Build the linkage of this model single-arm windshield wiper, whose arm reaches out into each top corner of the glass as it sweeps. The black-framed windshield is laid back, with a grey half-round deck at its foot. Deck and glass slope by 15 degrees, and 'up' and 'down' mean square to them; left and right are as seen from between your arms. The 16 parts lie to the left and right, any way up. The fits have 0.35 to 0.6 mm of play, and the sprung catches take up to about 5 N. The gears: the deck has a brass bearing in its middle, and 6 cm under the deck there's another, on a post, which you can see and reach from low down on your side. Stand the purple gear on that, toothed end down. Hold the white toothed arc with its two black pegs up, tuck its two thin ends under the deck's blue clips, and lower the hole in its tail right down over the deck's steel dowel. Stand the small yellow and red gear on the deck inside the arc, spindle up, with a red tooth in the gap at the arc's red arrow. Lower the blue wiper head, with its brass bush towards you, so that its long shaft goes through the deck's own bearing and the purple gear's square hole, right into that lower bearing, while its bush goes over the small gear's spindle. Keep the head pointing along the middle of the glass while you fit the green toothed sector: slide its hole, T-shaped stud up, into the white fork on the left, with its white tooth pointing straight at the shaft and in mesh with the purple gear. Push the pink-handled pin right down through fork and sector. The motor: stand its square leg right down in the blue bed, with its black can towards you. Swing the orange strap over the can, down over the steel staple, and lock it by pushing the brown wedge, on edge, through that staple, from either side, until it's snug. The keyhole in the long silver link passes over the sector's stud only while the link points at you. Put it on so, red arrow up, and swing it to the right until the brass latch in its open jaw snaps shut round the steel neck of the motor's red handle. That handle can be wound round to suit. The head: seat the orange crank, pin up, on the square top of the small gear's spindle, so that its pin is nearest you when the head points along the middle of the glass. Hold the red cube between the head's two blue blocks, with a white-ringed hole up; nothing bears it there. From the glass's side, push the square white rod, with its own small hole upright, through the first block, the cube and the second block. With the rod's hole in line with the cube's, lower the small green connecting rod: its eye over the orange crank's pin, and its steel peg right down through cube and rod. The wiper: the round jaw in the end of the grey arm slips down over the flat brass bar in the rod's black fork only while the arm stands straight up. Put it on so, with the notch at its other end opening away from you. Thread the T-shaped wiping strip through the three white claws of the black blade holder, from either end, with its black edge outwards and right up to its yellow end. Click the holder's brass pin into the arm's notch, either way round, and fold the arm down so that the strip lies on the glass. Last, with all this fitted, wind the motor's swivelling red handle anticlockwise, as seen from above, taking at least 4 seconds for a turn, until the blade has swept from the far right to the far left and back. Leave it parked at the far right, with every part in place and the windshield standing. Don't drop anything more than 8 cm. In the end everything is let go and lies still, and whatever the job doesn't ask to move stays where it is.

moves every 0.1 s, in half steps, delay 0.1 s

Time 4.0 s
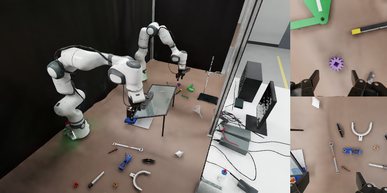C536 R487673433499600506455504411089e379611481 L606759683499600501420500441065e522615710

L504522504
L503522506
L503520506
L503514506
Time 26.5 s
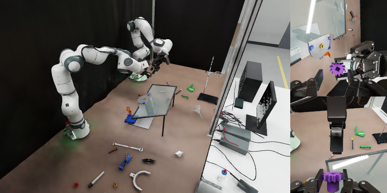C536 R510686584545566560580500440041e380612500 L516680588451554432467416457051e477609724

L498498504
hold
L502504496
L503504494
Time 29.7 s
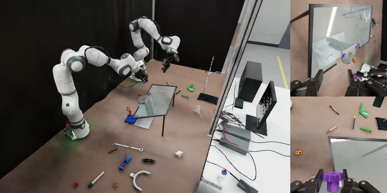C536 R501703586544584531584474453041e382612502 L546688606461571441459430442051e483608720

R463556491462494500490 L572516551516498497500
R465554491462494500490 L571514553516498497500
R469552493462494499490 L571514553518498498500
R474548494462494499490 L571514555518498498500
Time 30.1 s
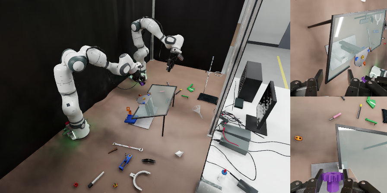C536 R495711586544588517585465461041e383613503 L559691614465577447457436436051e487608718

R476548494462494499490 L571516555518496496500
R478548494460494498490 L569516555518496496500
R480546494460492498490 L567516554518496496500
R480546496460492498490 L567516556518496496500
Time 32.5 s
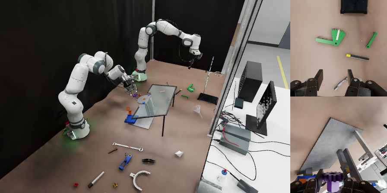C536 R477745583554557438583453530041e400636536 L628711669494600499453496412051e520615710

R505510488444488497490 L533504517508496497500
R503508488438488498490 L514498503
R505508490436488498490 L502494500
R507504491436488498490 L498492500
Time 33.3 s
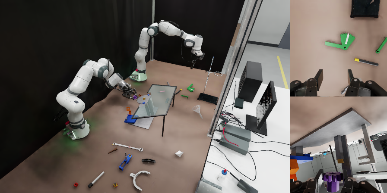C536 R477750580564518425577474559041e400655552 L634712672497600503455501411051e525617709

R542488458464496499490 L494496503
R553484447478498500490 L496498504
R553478443484500503490 L496496504
R547480446489500505490 L496496502
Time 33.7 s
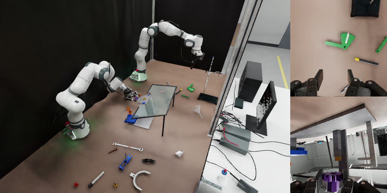C536 R482751575565505424575481563041e401660555 L633712672496600504455502411051e525617709

R530484461491498505490 L496496502
R521484464491496505490 L496496500
R517482469491496505490 L496498500
R515480469491494505490
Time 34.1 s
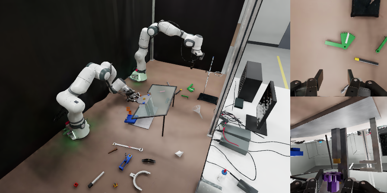C536 R487751570564504423576481563041e403660553 L633712672496600504455502411051e524617709

R517480469493496505490
R517480467493496505490
R515478467493496505490
R515480467493496505490
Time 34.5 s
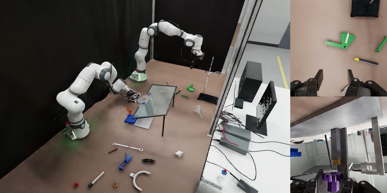C536 R489752568564504424576481563041e404660552 L633711672497600504455502411051e524617709

R513480469493496505490
R508480475493496505490
R506480480493496505490
R501480484493496505490
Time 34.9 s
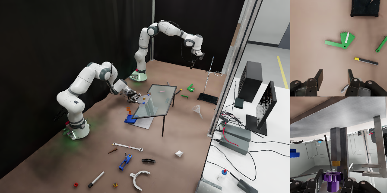C536 R491752566564504424576482563040e405659551 L633712672496600504455502411051e524617709

R501480484494496503490
R501480484494496503490
R501480484494496503490
R499482486493496505490
R499486490495498506490
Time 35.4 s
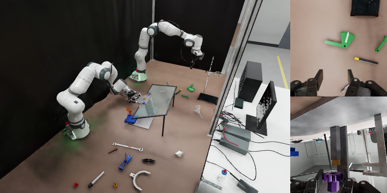C536 R491750565565503424575483564040e405658551 L633712672496600504455502411051e524616709

R499492494
hold
hold
R502506500
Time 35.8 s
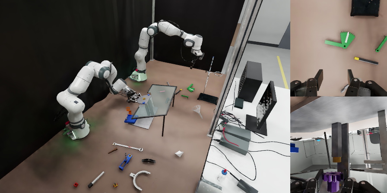C536 R491748564566504425575485565040e404655550 L633712672496600504455502411051e524616709

R502506502
R502504502
R502504502
R502504502
R502504502
R502504502
R502504502
R502504502
R502504502
R502502504
R502502502
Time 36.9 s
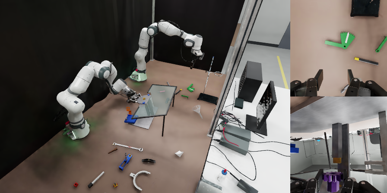C536 R491749564566504425575485565040e404655550 L633712672497600504455502411051e524616709

hold
hold
hold
hold
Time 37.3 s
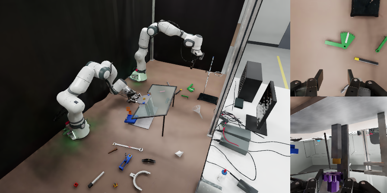C536 R491749564566504425575485564040e405656550 L633712672497600504455502411051e524616709

hold
R514494483
R529492469
R542490456
R545492452
R536492457
R525492464
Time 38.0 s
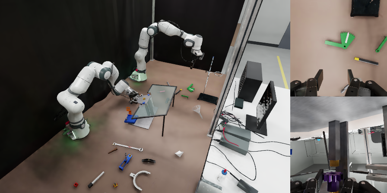C536 R498748559564503424576485563040e407656548 L633712672497600504455502411051e524616709

R517492471
R510492477
R508490481
R503490484
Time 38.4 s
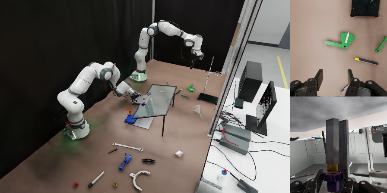C536 R502749555564502423576485563040e409656547 L633712672497600504455502411051e524616709

R504490482
R504490480
R506490476
R504492480
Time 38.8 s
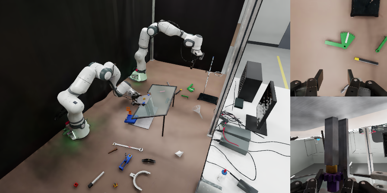C536 R503748553564502423576485563040e409656546 L633712672497600504455502411051e524616709

R501492484
R497494488
R495496489
R495496489
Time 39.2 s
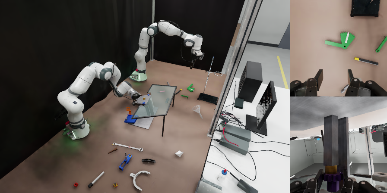C536 R504748552564502423576485563041e410655546 L633712672497600504455502411051e524616709

R495496489
R495496491
R497496494
R498496500
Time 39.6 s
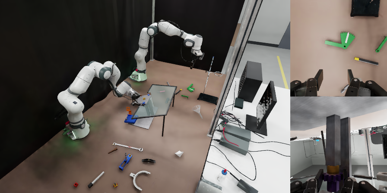C536 R504748551565504424575486564041e409653545 L633712672497600504455502411051e524616709

R500498504
R502500504
R502500504
R502500504
R500502504
R500502504
R500502504
R500502504
R500502504
R500502504
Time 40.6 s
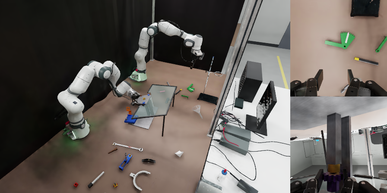C536 R503747551566504425575486565041e409652544 L633712672497600504455502411051e524616709

R500502504
hold
hold
hold
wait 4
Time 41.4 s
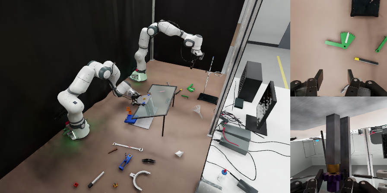C536 R503747551566504425575485565041e409652544 L633712672497600504455502411051e524616709

hold
R500496500498502500490
hold
hold
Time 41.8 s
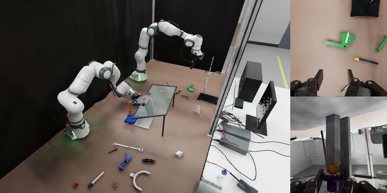C536 R504747551566503425575485564041e409653545 L633712672497600504455502411051e524616709

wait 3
R498502500
R498504500
R498506500
R500506500
R500506500
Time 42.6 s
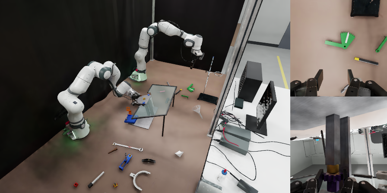C536 R504748551565503424575485564041e409653545 L633712672497600504455502411051e524616709

hold
hold
hold
hold
R500502498498502502514
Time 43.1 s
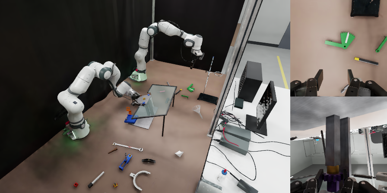C536 R504748551565503424575485564041e409654545 L633712672497600504455502411051e524616709

R500502498498502502509
R498502498500502502509
R498502498500502500505
hold
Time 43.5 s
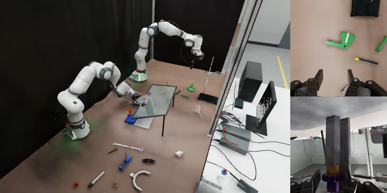C536 R504748552565502424575486564050e409654545 L633712672497600504455502411051e524616709

hold
hold
hold
hold
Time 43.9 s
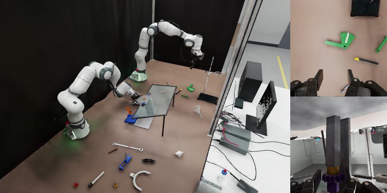C536 R504748551565502424576486564049e409654545 L633712672497600504455502411051e524616709

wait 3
R489498513
R478498526
R464498545
R455498556
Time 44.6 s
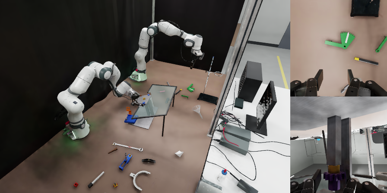C536 R502748553564503423576486563049e409654546 L633712672497600504455502411051e524616709

R459500550
R466500543
R475502534
R481502526
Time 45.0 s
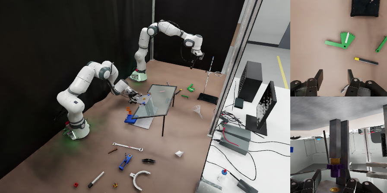C536 R495747560565502424576486564049e406655549 L633712672497600504455502411051e524616709

R484502523
R486502519
R488502517
R488502517
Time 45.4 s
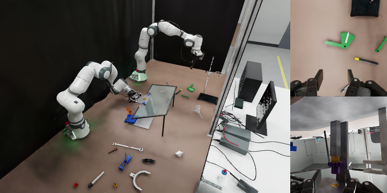C536 R493747564565502424576486564049e405656550 L633712672497600504455502411051e524616709

R488500517
R488500517
R491500513
R495502508
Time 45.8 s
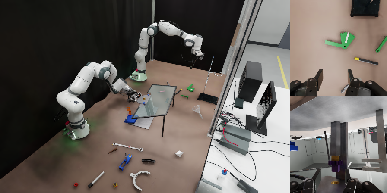C536 R491747566565502424576486564049e404657551 L633712672497600504455502411051e524616709

R498502504
hold
hold
hold
R472488497504508496513
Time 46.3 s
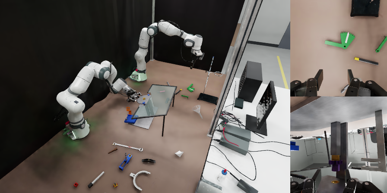C536 R491747566565502424576486564049e404657551 L633712672497600504455502411051e524616709

R444476495511516491513
R422466493515522487513
R440468496513516487500
R438462494515516485500
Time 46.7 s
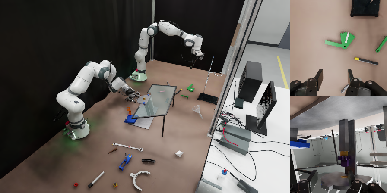C536 R483746566558503418581482557062e403657552 L633712672497600504455502411051e524616709

R433458488518518482500
R421454483520524480500
R441462489516516483500
R441458483518518484500
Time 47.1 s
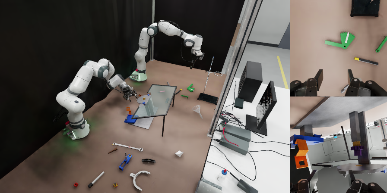C536 R472741565549505413585474546062e400654552 L633712672497600504455502411051e524616709

R436456472518522480500
R437456466518524480500
R438452454520526478500
R439450440522528476500
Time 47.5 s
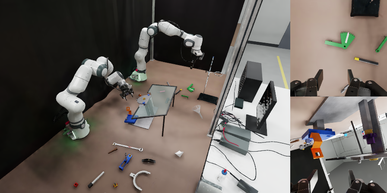C536 R463736562537508408588465532062e398650550 L633712672497600504455502411051e524616709

R451456439520522478500
R459454424520524476500
R462456410520528476500
R470462415518524478500
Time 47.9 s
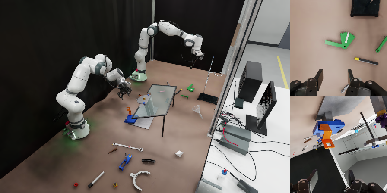C536 R455731557525514404588455516062e397644546 L633712672497600504455502411051e524616709

R477464405520526478500
R479468400522526476500
R481474404520524476500
R485474396520526476500
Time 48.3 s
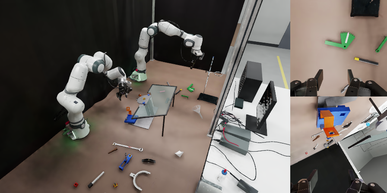C536 R451726546512519403585447500062e397636539 L633712672497600504455502411051e524616709

R486476392522526476500
R488478394522526476500
R490480389522526476500
R492480387520528474500
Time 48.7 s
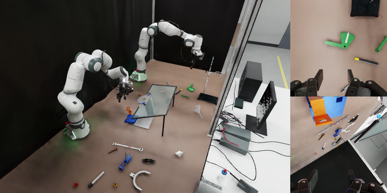C536 R450723534500527404579441484062e396628530 L633712672497600504455502411051e524616709

R493484385520528474500
R495488385520528474500
R497490385520528476500
R497490385520528476500
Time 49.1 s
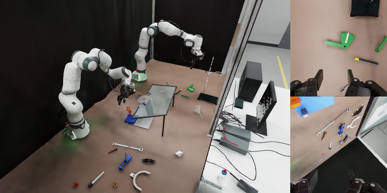C536 R451720519489535407570436468062e393622520 L633712672497600504455502411051e524616709

R494494413518520480500
R494496413516520479500
R494498411516520477500
R497500401518524476500
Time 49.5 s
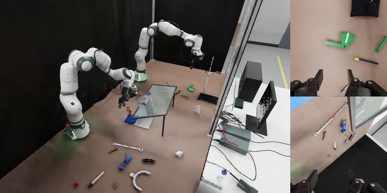C536 R453719506481542411561434456062e390617512 L633712672497600504455502411051e524616709

R496500417516520479500
R498500411516522479500
R500500412516522479500
R503504404516526477500
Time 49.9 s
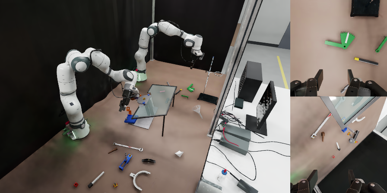C536 R455719495475549417551434445062e388615505 L633712672497600504455502411051e524616709

R499504420514520479500
R502504418514522479500
R504506416514522479500
R507506406516524477500
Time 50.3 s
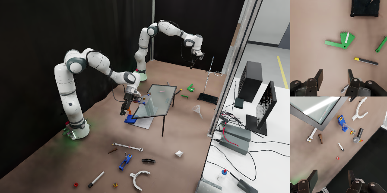C536 R457719483469556423540435436062e386613500 L633712672497600504455502411051e524616709

R503506422512520481500
R503506420514520481500
R505508420514520481500
R508510412516522479500
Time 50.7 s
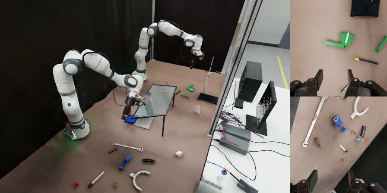C536 R460720471465563431528436428062e385612495 L633712672497600504455502411051e524616709

R503508426514518483500
R505508424514518483500
R509508425516520483500
R513510419518522482500
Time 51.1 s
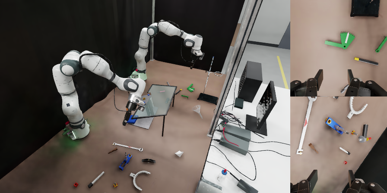C536 R462721459463569438515439422062e385612492 L633712672497600504455502411051e524616709

R510506433516518483500
R515508427516520483500
R519512425516520483500
R524516418516524483500
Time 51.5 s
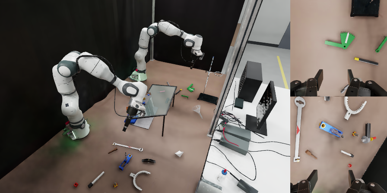C536 R464723448462576447502444417062e385612489 L633712672497600504455502411051e524616709

R520514432511518487500
R523520426511520487500
R527524424511522487500
R530528414513524485500
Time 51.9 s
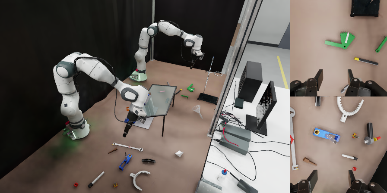C536 R467724438463582457489450414062e387613486 L633712672497600504455502411051e524616709

R525522426511518489500
R525524422511520489500
R527528420511522487500
R532530413513524485500
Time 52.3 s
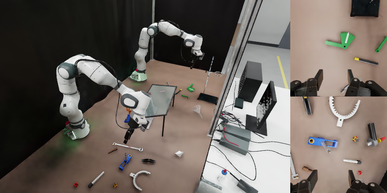C536 R470727427463587467477457413062e392615484 L633712672497600504455502411051e524616709

R525526424509520487500
R525528420511520487500
R528532418511522487500
R530534410513524485500
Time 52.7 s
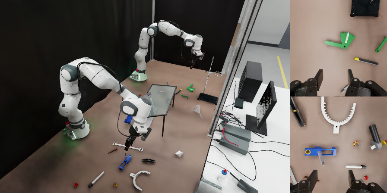C536 R474731417466591477465465413062e398618481 L633712672497600504455502411051e524616709

R523528422509520489500
R524532418509520489500
R526536418509522487500
R530540412511526485500
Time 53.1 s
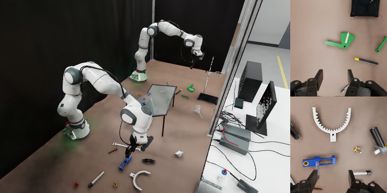C536 R478735407470595487453474416062e405622476 L633712672497600504455502411051e524616709

R521532426509520489500
R521538422509520489500
R523542422511522487500
R528548416513526485500
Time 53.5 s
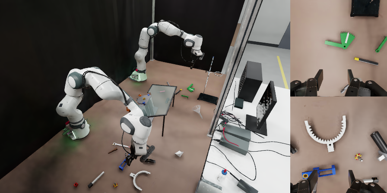C536 R481740398476597496442483420062e411628471 L633712672497600504455502411051e524616709

R518538431509520491500
R517542427509522491500
R521544430511524489500
R525548422515526485500
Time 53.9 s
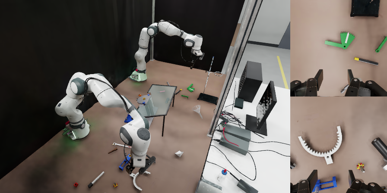C536 R485746388482598504433491426062e416635463 L633712672497600504455502411051e524616709

R514536435511520491500
R510544439509518493500
R508548453509516493500
R510550461509514493500
